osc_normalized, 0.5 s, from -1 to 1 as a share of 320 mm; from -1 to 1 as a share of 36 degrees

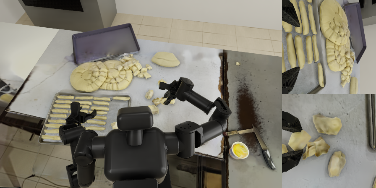R 443 -226 69, 5 34 -94, 99 -17 -1, 39. L 374 337 169, 78 -21 -60, -27 -96 -1, 95. Camera -200 -35 1274, 51 -1 -86, -6 -100 -3

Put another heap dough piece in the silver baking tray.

[0.001, -0.001, 0.080, 0.000, 0.000, 0.000, 0.21, 0.000, 0.000, 0.000, 0.000, 0.000, 0.000, -1.00]
